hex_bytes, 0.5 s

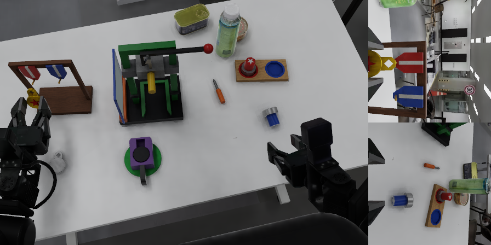R 226 783 279, -25 65 72, 94 0 33, 52. L -353 760 373, -5 9 99, 100 0 5, 39. Camera 900, 0 92 39, 100 0 0

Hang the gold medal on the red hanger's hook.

80080080080080080082A80F7EE8797F982380BFFF
